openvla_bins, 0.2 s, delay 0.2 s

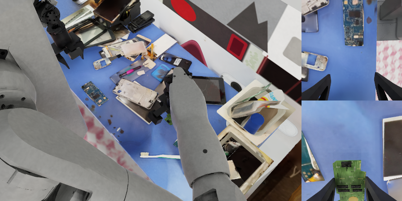R 82 52 1012, 0 53 85, -63 -66 41, 41. L -285 -147 1049, 21 64 74, -77 58 -28, 61. Camera 939, 0 -52 -86

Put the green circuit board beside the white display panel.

133 98 144 128 146 158 0 128 128 128 128 128 128 174
